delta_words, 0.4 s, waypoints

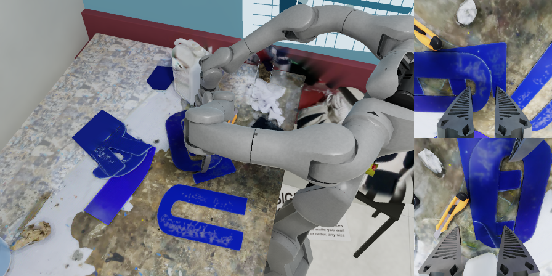R 5 1175 1003, -4 99 17, -97 0 -23, 119. L -16 1179 784, -17 99 -4, 25 0 -97, 70. Camera 1210, 0 79 61, 100 -1 0

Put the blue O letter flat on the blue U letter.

R right 0 tipaway 0 L left 5 down 5 near 1 tipaway 0 close 1
